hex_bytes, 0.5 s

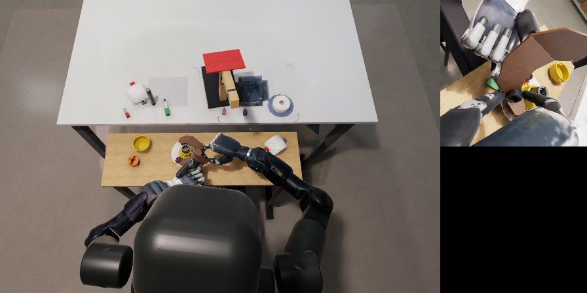R -51 1029 373, -73 66 -15, -60 -52 61, 19, tips -1 92 167, 6 135 172, -6 102 117, -26 105 118, -44 107 116. L -64 1030 363, 62 -26 74, 37 93 1, 25, tips -6 82 181, -5 131 185, 9 98 122, 27 101 123, 45 104 119. Camera 1085, 0 93 37, 100 0 0

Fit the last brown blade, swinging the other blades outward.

82080180C7FD8077F3FFF8008008008008008008008008008008008008008008007EA8148017D98047F0FFF8018857E07FE7747B9800800800800800800800800800
